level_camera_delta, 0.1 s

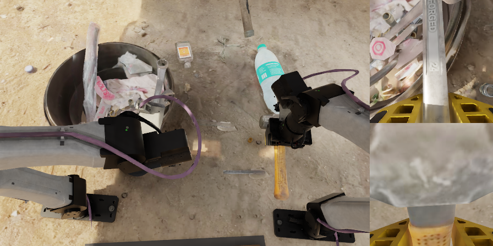R 261 665 300, 1 99 10, 100 0 -9, 33. L -96 593 279, -3 78 62, 98 14 -13, 20. Camera 734, 0 88 48, 100 1 0

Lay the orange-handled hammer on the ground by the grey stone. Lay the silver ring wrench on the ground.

R500510500496499500467 L519517484492505497480
